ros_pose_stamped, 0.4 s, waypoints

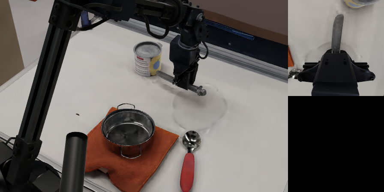R 390 -63 42, 1 0 -100, 100 -3 1, 17. Camera -165 -297 547, 63 38 -67, 52 -85 0
pose: {position: {x: 0.3904, y: -0.0627, z: 0.0424}, orientation: {x: 0.718, y: 0.696, z: 0.003, w: 0.005}}
gripper: {position: 0.0168}

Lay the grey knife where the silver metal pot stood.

pose: {position: {x: 0.3952, y: -0.0723, z: 0.0238}, orientation: {x: 0.716, y: 0.698, z: -0.005, w: 0.000}}
gripper: {position: 0.0000}
